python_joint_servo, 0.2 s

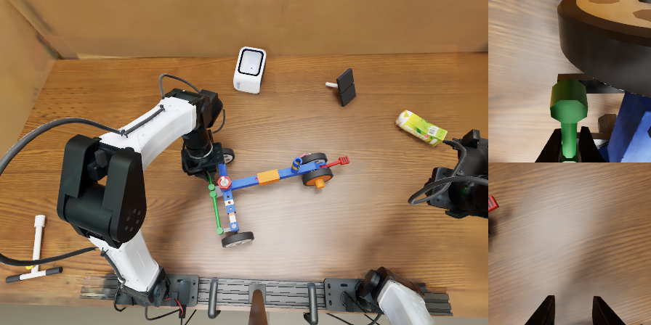R joints -28 62 65 -76 -6 -12, 200 -339 229, 33 -8 -94, -25 -97 -1, 26. L joints -17 113 79 -70 6 -31, 282 138 74, -25 -4 -97, 22 -98 -1, 11. Camera 42 6 748, 38 5 -92, 2 -100 -5
right.servo_j([-0.485, 1.086, 1.142, -1.328, -0.102, -0.203])
right.gripper.move(0.026)
left.servo_j([-0.303, 1.964, 1.376, -1.221, 0.111, -0.533])
left.gripper.move(0.011)

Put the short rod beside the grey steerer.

right.gripper.move(0.027)
left.servo_j([-0.302, 1.961, 1.393, -1.239, 0.112, -0.533])
left.gripper.move(0.023)
